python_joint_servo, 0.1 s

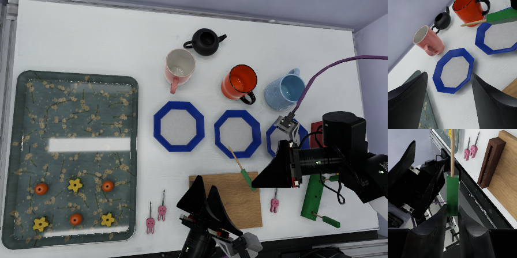R joints 18 95 71 -40 -59 29, 261 -59 185, -6 88 -46, 4 -46 -89, 13. L joints -64 68 25 39 -37 31, 253 57 182, 89 -45 -7, -40 -72 -56, 56. Camera 300 200 708, 15 -21 -97, -2 -98 21
right.servo_j([0.319, 1.654, 1.234, -0.702, -1.024, 0.501])
right.gripper.move(0.013)
left.servo_j([-1.111, 1.193, 0.433, 0.673, -0.643, 0.544])
left.gripper.move(0.056)

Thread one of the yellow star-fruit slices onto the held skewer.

right.servo_j([0.477, 1.561, 0.993, -0.127, -0.868, 0.505])
right.gripper.move(0.000)
left.servo_j([-1.078, 0.993, 0.432, 0.087, -0.683, 0.167])
